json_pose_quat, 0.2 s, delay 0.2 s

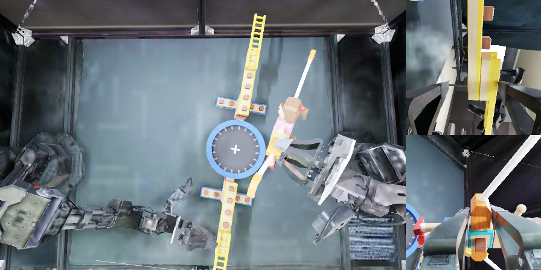R 27 -141 360, 40 87 -29, 59 -1 80, 21. L -202 -27 104, -24 -97 -3, 1 -3 100, 61. Camera 0 -7 853, 11 1 -99, 0 -100 -1
{"right": {"position": [0.027, -0.141, 0.360], "rotation": [0.043, -0.386, -0.703, -0.596], "gripper": 0.021}, "left": {"position": [-0.202, -0.027, 0.104], "rotation": [0.690, 0.713, -0.082, -0.092], "gripper": 0.061}}

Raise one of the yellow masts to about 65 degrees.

{"right": {"position": [0.014, -0.152, 0.354], "rotation": [-0.027, -0.247, -0.717, -0.652], "gripper": 0.000}, "left": {"position": [-0.199, -0.030, 0.113], "rotation": [0.699, 0.705, -0.085, -0.086]}}
